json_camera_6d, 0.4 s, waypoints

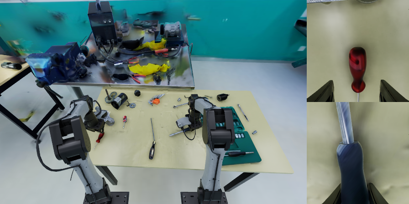R 238 166 918, 3 68 74, -24 -71 66, 26. L -328 171 863, 3 65 76, 97 16 -18, 51. Camera 809, -3 -68 -74
{"right": {"position": [0.238, 0.166, 0.918], "rotation": [-0.969, 0.197, -0.147, -0.244, -0.709, 0.661], "gripper": 0.026}, "left": {"position": [-0.328, 0.171, 0.863], "rotation": [0.242, -0.739, 0.629, 0.970, 0.161, -0.184], "gripper": 0.051}}

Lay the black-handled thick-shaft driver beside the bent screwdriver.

{"right": {"position": [0.238, 0.164, 0.917], "rotation": [-0.970, 0.196, -0.146, -0.243, -0.710, 0.661], "gripper": 0.000}, "left": {"position": [-0.328, 0.171, 0.863], "rotation": [0.242, -0.739, 0.629, 0.970, 0.161, -0.183], "gripper": 0.052}}
